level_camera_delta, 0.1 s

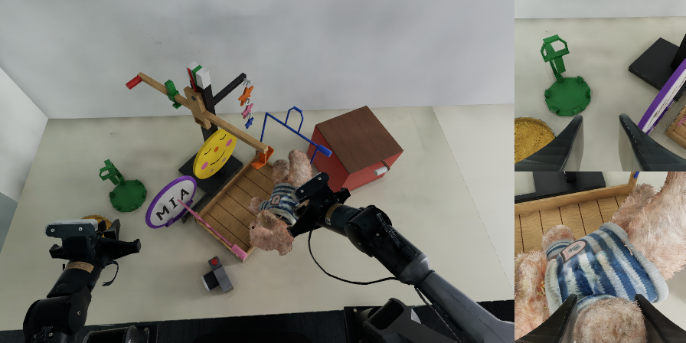R 122 665 274, -34 79 51, 82 -2 58, 37. L -308 625 207, -6 56 82, 100 1 7, 22. Camera 895, 2 88 48, 100 -2 0

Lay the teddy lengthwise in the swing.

R479500520504505505463 L500500500500500500501
